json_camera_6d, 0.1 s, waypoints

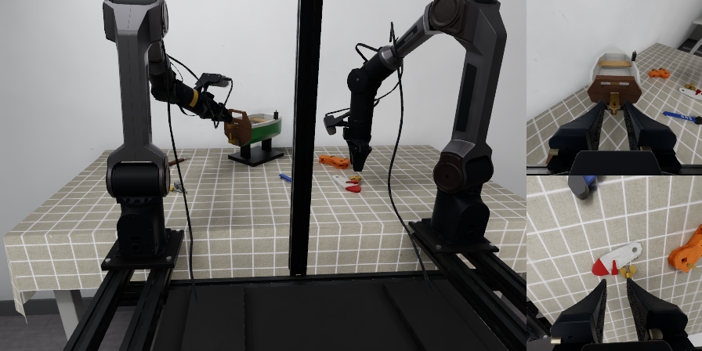R 250 -33 907, 4 89 45, 6 -45 89, 30. L -115 -172 1003, 58 23 78, 74 24 -62, 29. Camera 375, 0 -93 -37
{"right": {"position": [0.250, -0.033, 0.907], "rotation": [-0.997, 0.007, 0.076, 0.065, -0.449, 0.891], "gripper": 0.030}, "left": {"position": [-0.115, -0.172, 1.003], "rotation": [0.328, -0.944, 0.034, 0.745, 0.236, -0.624], "gripper": 0.029}}

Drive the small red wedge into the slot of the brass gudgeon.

{"right": {"position": [0.251, -0.032, 0.906], "rotation": [-0.997, 0.009, 0.083, 0.070, -0.445, 0.893], "gripper": 0.029}, "left": {"position": [-0.116, -0.172, 1.003], "rotation": [0.335, -0.942, 0.031, 0.739, 0.242, -0.629], "gripper": 0.029}}
